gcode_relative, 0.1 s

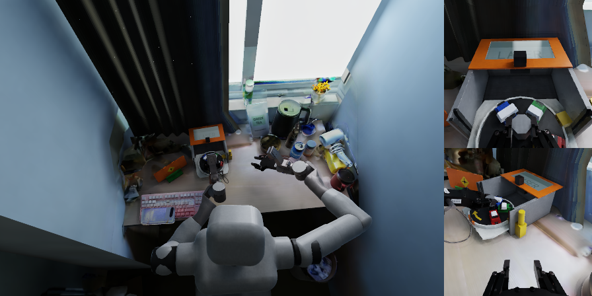R 505 -159 113, 46 77 -44, 86 -52 0, 35. L 545 82 81, 91 11 -40, 12 -99 0, 26. Camera -105 27 1335, 50 -1 -87, -5 -100 -2

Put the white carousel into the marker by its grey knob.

T1 G91 G1 X0.0 Y0.0 Z0.0 A0.0 B0.0 C0.0 S35.7
T2 G91 G1 X9.0 Y1.4 Z-1.5 A0.0 B0.0 C0.0 S12.5
